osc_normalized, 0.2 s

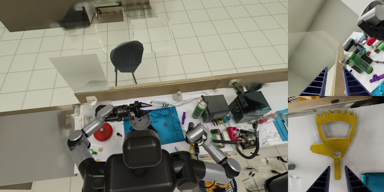R 210 -417 20, -5 -14 -99, 9 99 -14, 29. L 390 -112 344, -9 -98 15, -62 -7 -78, 32. Camera -83 -35 1323, 50 -3 -86, -11 -99 -2

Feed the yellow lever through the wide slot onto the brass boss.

[0.003, -0.004, -0.023, 0.000, 0.000, 0.000, 0.42, 0.000, 0.000, 0.000, 0.000, 0.000, 0.000, 0.39]
